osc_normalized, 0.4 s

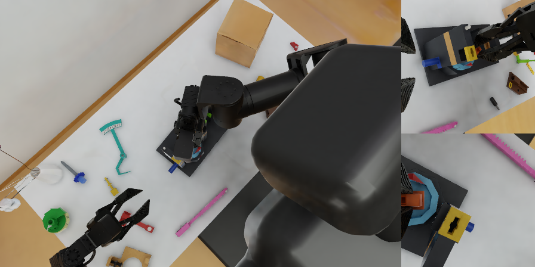R 274 42 137, -13 22 -97, 82 57 2, 16. L 243 251 217, 1 -74 -68, -99 10 -13, 31. Camera 140 119 1049, 14 -14 -98, -70 -71 0

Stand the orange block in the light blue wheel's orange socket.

[0.000, -0.005, -0.037, 0.002, 0.000, -0.004, 0.98, 0.000, 0.000, 0.000, 0.000, 0.000, 0.000, 0.35]
